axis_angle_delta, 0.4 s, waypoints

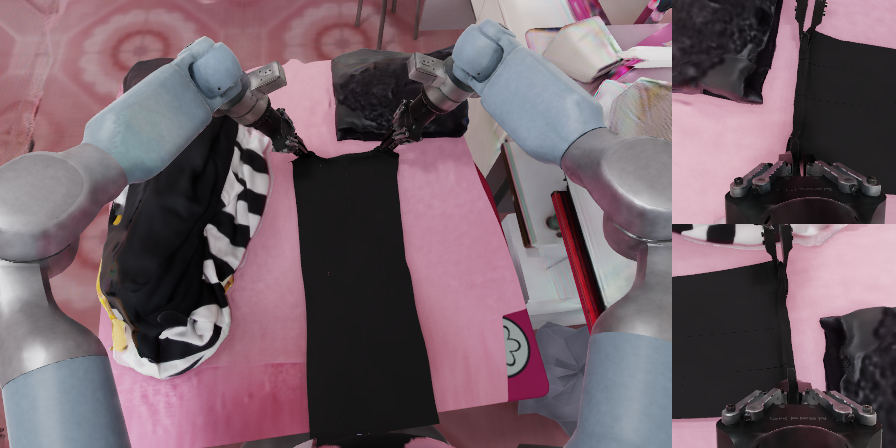R 659 -110 41, 1 46 -89, 100 -6 -2, 10. L 654 54 41, 5 -46 -89, -99 -14 1, 10. Camera 116 17 851, 41 -2 -91, -5 -100 0

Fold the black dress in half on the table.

right position: -1.3 -0.4 11.1; rotation: 0.23 0.90 0.37 1.2; gripper: 0.0
left position: -1.4 0.2 11.1; rotation: -0.22 0.96 -0.18 1.8; gripper: 0.0
